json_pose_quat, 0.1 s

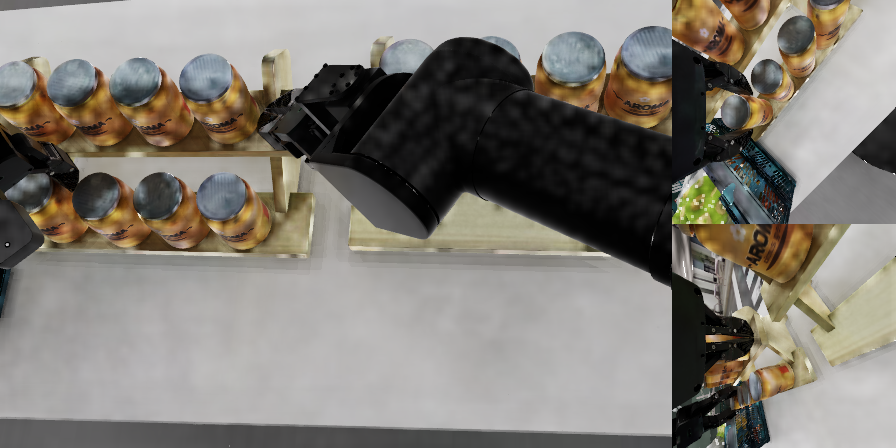R 554 23 153, 44 58 -69, -80 60 0, 0. L 485 311 118, 13 11 -99, -62 78 0, 64. Camera 158 -192 853, 35 19 -92, 4 -98 -19
{"right": {"position": [0.554, 0.023, 0.153], "rotation": [0.353, -0.411, 0.822, 0.175], "gripper": 0.000}, "left": {"position": [0.485, 0.311, 0.118], "rotation": [0.079, -0.328, 0.941, 0.030], "gripper": 0.064}}

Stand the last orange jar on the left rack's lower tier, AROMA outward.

{"right": {"position": [0.548, 0.019, 0.143], "rotation": [0.340, -0.414, 0.827, 0.172]}, "left": {"position": [0.486, 0.310, 0.111], "rotation": [0.080, -0.330, 0.940, 0.028], "gripper": 0.052}}
